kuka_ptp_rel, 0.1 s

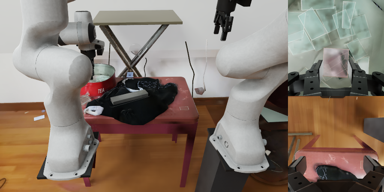R joints -1 -41 0 -153 0 114 45, 336 -314 309, 3 0 -100, -100 1 -3, 85. L joints -28 10 27 -146 -8 155 50, 453 314 67, 0 2 -100, -100 -1 0, 37. Camera -551 63 584, 83 -3 -55, -4 -100 0

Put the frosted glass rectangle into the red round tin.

L: PTP_REL {A1 0.44, A2 0.63, A3 -0.40, A4 0.15, A5 -0.76, A6 0.44, A7 0.72}
L: GRIP(22.2)
